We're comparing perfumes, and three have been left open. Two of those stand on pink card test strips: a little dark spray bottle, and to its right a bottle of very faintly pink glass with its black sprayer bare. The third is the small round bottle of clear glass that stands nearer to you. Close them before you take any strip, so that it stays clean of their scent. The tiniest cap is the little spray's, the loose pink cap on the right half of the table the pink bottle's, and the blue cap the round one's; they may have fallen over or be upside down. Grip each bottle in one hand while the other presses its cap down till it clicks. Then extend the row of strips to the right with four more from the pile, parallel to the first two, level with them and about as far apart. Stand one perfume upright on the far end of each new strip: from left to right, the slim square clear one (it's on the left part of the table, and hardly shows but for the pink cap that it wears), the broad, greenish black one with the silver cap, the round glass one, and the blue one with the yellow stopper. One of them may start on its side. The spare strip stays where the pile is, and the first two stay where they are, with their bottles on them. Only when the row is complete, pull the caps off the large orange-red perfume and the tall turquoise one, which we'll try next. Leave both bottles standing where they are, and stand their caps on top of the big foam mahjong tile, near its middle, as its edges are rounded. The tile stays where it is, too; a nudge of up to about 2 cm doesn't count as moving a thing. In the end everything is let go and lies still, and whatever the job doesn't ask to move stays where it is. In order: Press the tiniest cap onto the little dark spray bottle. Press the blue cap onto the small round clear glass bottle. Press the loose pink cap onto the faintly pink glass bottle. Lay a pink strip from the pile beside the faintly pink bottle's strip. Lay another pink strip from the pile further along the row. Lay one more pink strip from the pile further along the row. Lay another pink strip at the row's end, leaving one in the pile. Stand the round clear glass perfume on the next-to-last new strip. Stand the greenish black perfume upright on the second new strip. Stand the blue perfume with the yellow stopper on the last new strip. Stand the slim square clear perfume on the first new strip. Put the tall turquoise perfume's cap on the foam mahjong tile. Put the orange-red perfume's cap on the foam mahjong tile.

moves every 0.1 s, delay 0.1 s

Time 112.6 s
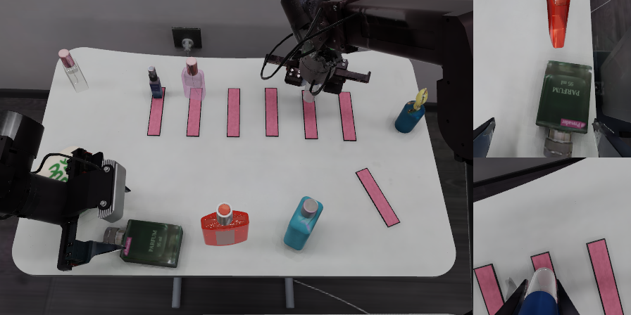C562 R536660369510593535596500472025 L461654302566575504502503400087

R500499503 L502507483497513503500
R500499503 L501504488497508501500
R500499502 L502504492497504500500
L503505495
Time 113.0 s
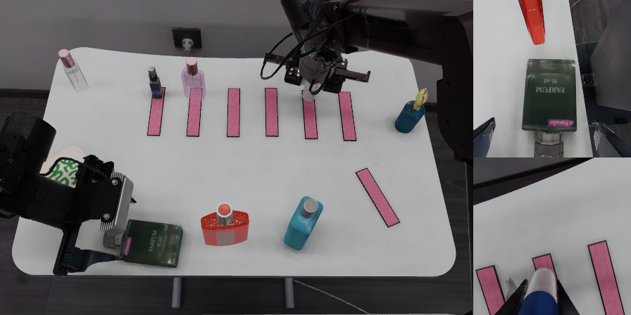C562 R536660370510593536596500473025 L461656299564577494490501401087

L505506495
L505506495
L504507495
L503505496
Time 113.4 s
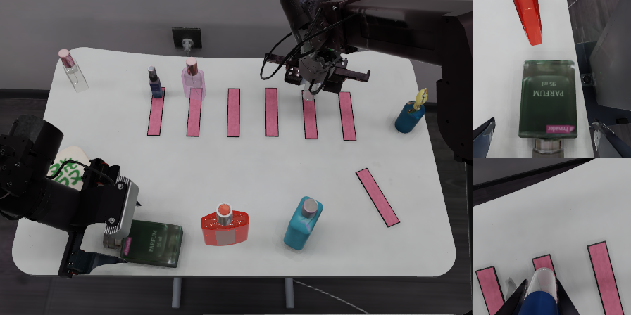C562 R536660370510593536596500472025 L463658298564577494488502401087

L502502496
L501500496
L500500495
L500500495
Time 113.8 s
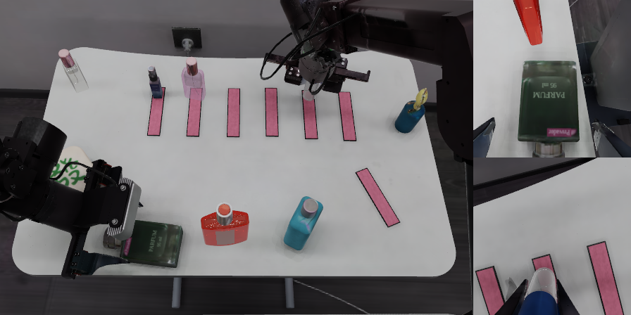C562 R536660370510593536596500472025 L463659298564577494488502401087

L500500495
L500500496
L501500497
hold
hold
